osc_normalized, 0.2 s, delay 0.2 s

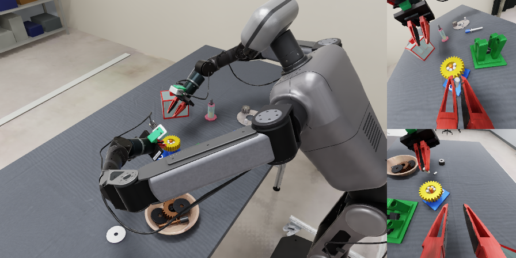R 504 -27 155, 21 79 -58, 98 -19 9, 29. L 436 137 130, -5 -86 -52, -90 26 -35, 9. Camera -140 808 906, 42 -66 -63, -84 -54 0

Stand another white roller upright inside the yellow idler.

[0.000, 0.000, 0.000, 0.000, 0.000, 0.000, 0.34, 0.006, -0.011, 0.012, -0.020, 0.017, 0.019, 1.00]
